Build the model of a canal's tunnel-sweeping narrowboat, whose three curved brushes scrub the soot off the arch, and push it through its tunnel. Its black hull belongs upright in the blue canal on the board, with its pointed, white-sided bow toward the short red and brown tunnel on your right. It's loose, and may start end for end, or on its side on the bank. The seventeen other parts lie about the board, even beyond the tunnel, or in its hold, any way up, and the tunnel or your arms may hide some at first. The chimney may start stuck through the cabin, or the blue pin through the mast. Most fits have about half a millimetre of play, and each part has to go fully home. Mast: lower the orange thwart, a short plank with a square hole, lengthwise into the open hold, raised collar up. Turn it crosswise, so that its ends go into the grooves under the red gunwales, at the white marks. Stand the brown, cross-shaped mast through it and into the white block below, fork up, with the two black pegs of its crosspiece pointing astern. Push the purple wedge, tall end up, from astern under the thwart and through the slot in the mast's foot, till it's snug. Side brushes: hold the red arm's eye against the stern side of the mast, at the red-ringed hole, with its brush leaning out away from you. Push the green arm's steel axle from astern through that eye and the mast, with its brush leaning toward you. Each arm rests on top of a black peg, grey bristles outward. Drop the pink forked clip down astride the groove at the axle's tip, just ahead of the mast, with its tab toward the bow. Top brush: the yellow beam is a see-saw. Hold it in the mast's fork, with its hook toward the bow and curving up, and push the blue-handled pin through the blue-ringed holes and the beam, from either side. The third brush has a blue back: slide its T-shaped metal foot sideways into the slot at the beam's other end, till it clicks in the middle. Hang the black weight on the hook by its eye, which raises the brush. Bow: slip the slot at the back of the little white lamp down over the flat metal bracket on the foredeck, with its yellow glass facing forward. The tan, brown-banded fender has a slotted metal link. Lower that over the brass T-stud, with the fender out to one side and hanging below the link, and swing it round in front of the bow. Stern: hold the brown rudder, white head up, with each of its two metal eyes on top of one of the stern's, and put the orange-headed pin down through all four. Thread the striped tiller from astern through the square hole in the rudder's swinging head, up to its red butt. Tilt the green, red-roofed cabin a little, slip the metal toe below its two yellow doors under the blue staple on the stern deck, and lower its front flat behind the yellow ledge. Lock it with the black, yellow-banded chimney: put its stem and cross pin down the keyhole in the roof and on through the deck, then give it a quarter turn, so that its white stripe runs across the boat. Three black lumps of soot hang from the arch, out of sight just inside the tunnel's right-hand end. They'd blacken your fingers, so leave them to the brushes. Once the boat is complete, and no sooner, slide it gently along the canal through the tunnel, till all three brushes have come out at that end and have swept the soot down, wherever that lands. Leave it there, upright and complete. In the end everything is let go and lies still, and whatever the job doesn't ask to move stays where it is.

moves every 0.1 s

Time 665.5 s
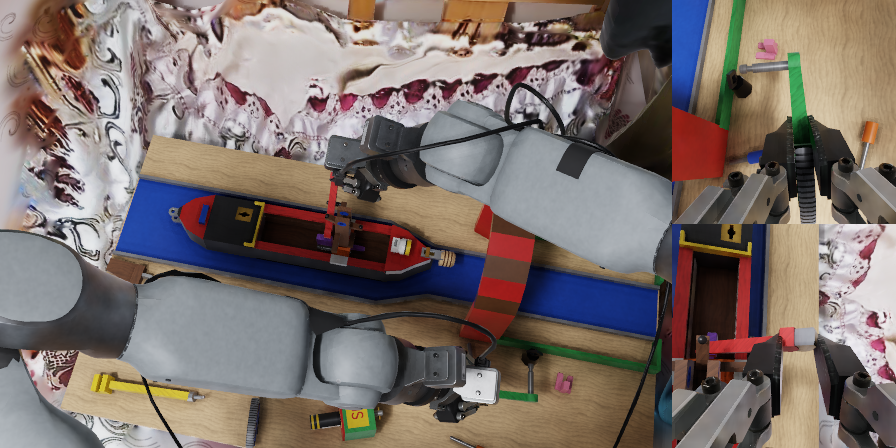C566 R503754382455583535519471594022e600653300 L557765306558581507491515402010e431660303

L476479518514509510491
L473482518514509511491
L482489513509505507491
L482490514508505506491
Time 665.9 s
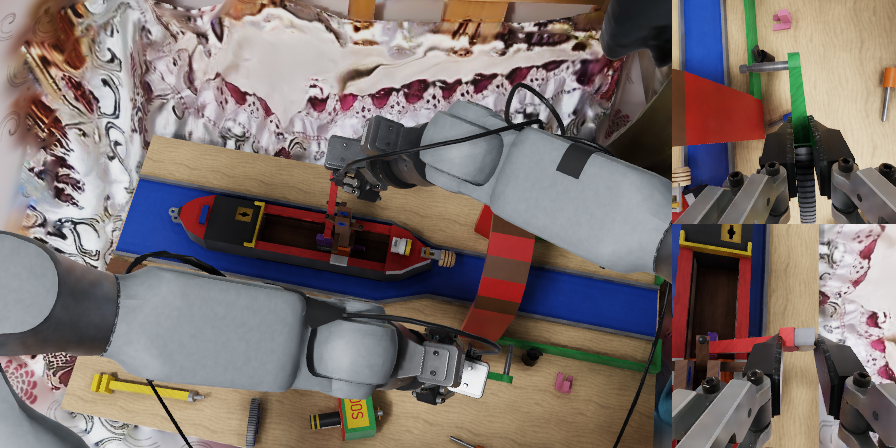C566 R503754382455583535519471594022e600653300 L548759312548586514478528407010e431647299

L474491516510506508491e503464485
L479490516509504506491e506466486
L478492515509505507491
L472492518510507509491
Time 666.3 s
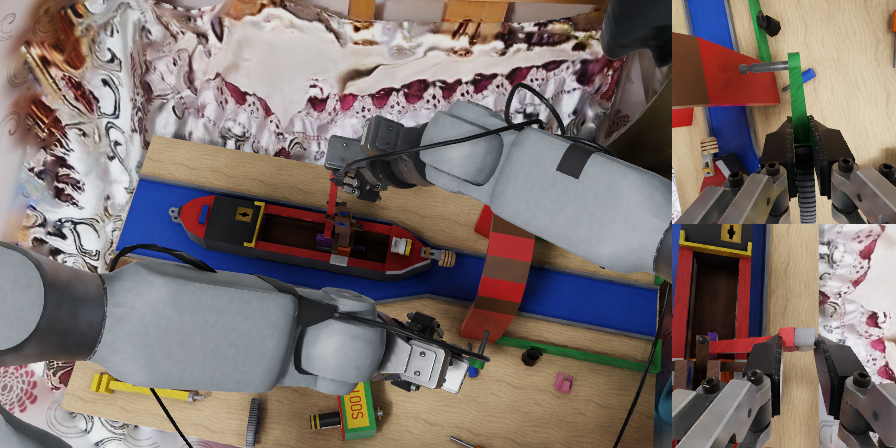C566 R503754382455583535519471594022e600653300 L539756317541589522467537413010e432636294

L477492516509505507491
L477493517509504507491
L472494519510506508491e503476484
L475494518509505507491e504477485
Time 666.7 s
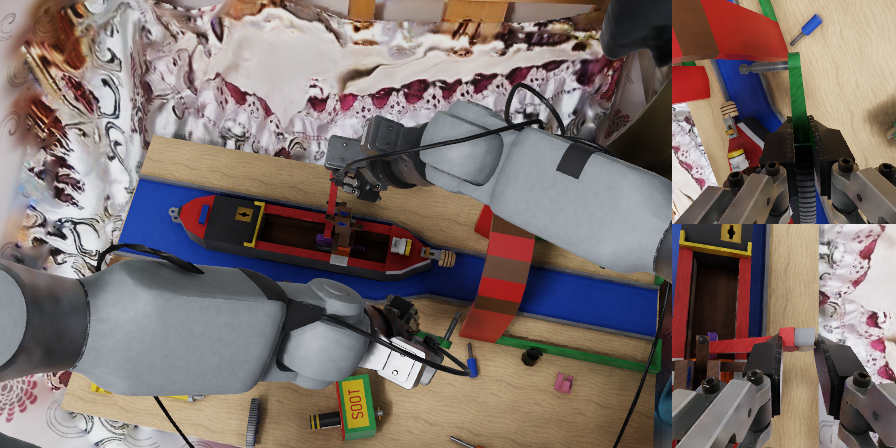C566 R503754382455583535519471594022e600653300 L530753324534589530456544422010e432628289

L473495518509505508491
L470495519510506509491
L474495517508505507491
L474496516508505507491
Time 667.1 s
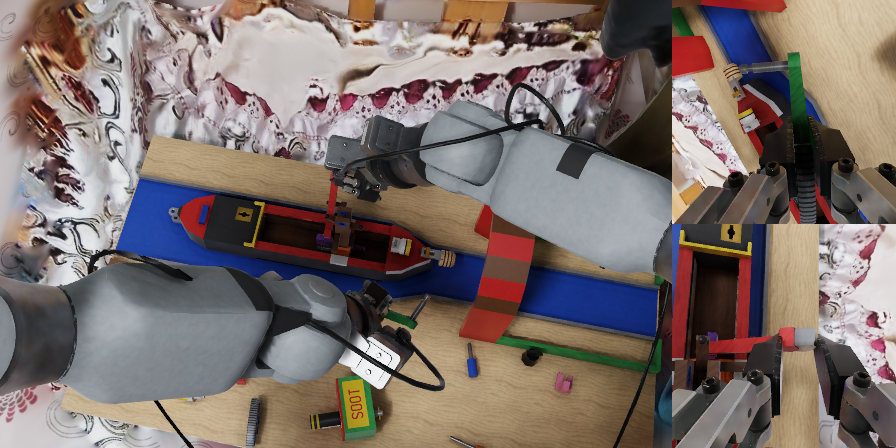C566 R503754382455583535519471594022e600653300 L519751331527588539445547432010e432622284

L470497520510506508491
L474497517508505507491
L474498517508505507491
L470498520511506508491
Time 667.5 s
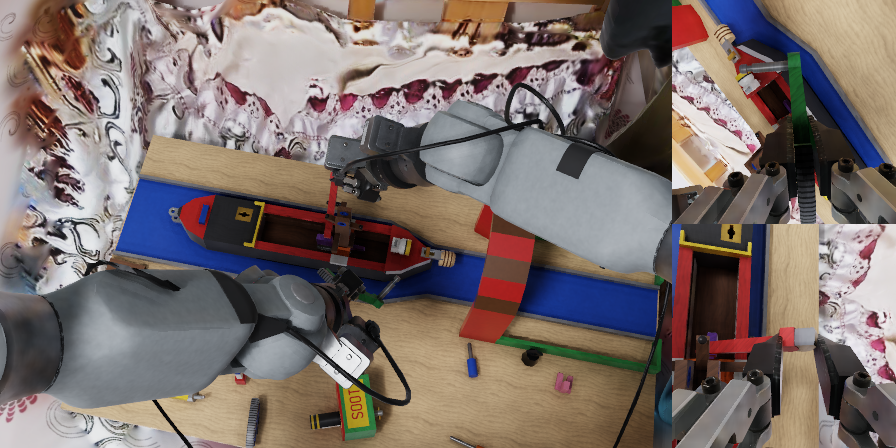C566 R503754382455583535519471594022e600653300 L509750338522585548434549444010e432618280

L474499517509504507491
L473500516508505507491
L471500520510507509491
L475501515508504507491
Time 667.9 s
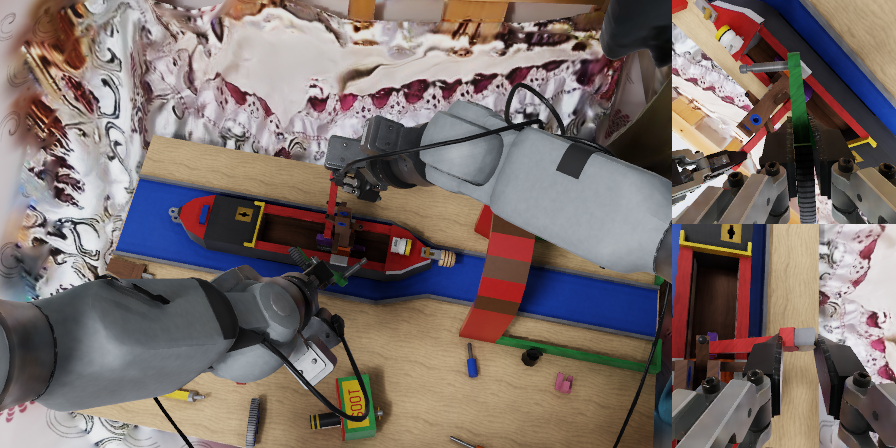C566 R503754382455583535519471594022e600653300 L499750345518580557424548456010e434616278

L476501515509505507491e502498499
L472502520511507509491
L477503514507504507491
L477504513508504507491
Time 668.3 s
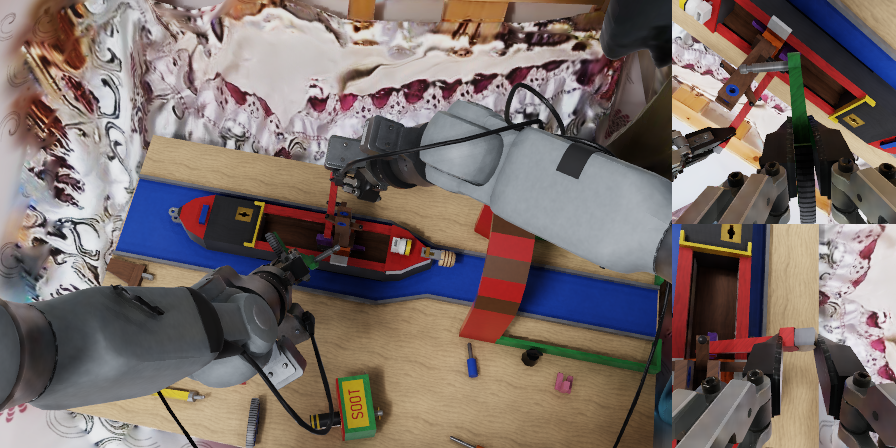C566 R503754382455583535519471594022e600653300 L490750351515574566416545469010e436615279

L474504519512507510491
L469509517512508512491
L472510516512508511491
L475511516512508511491
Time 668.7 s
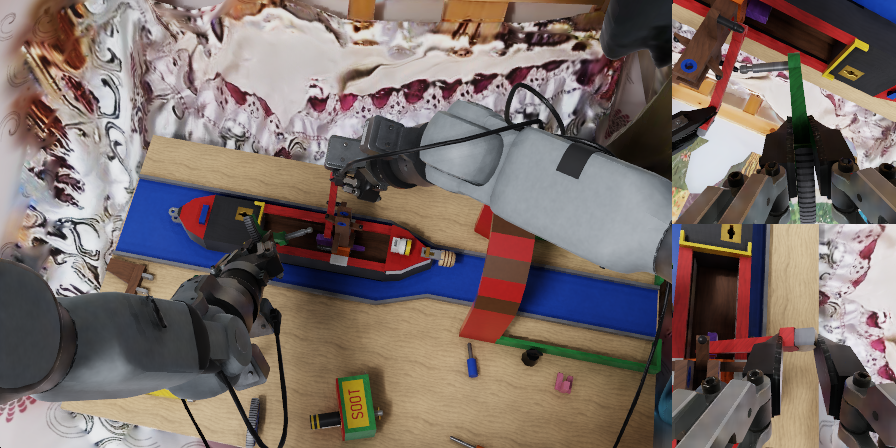C566 R503754382455583535519471594022e600653300 L481752358513562577407536487010e438618283

L477512515512508511491
L481512513513508511491e413563505
L484513511513507512491e381583494
L487508515517507510491e389591491
